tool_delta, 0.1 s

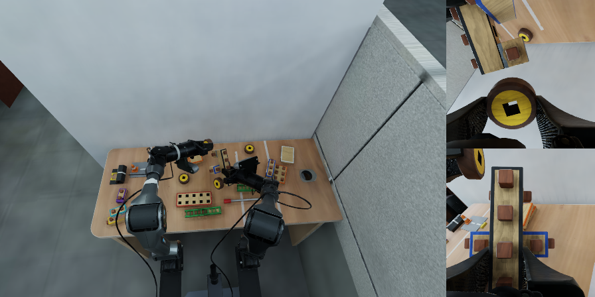R 22 883 484, -69 42 59, 72 43 54, 31. L -67 801 557, 72 43 54, -69 49 53, 51. Camera 1026, 0 83 56, 100 0 0

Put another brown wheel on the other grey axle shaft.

R500500500500500500469 L505500500500500501459
